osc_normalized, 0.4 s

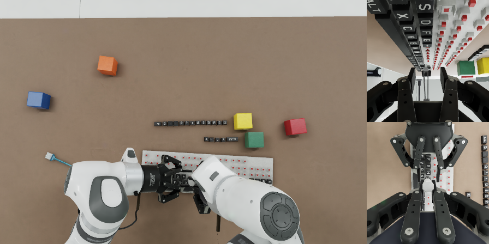R 366 -21 149, 3 35 -94, 100 -7 0, 15. L 369 -3 70, -6 -82 -57, 100 -9 1, 41. Camera 457 4 867, 11 0 -99, -1 -100 0

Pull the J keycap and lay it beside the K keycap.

[0.002, -0.002, 0.000, 0.000, 0.000, 0.000, 1.00, -0.002, 0.000, 0.001, 0.000, 0.000, 0.000, 0.04]
